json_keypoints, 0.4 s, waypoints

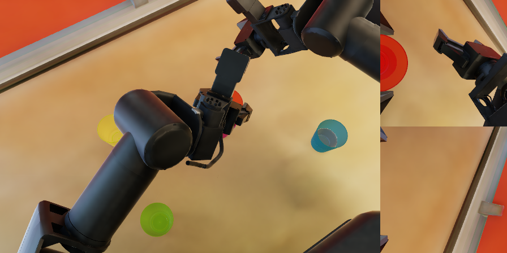R 540 -269 140, 55 33 -77, 50 -86 0, 107. L 391 -169 194, 36 -53 -77, -82 -57 1, 74. Camera 167 53 868, 30 -17 -94, -50 -86 0
{"right": {"points": [474.3, -308.1, 232.0, 508.4, -214.4, 140.0, 572.3, -323.7, 139.5]}, "left": {"points": [347.8, -105.4, 285.8, 352.7, -196.0, 194.3, 429.7, -142.6, 193.5]}}

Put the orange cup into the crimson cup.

{"right": {"points": [477.0, -310.2, 230.6, 511.9, -215.9, 139.6, 576.1, -324.8, 139.1]}, "left": {"points": [349.1, -112.6, 284.6, 358.9, -199.5, 192.6, 426.9, -152.3, 192.5]}}
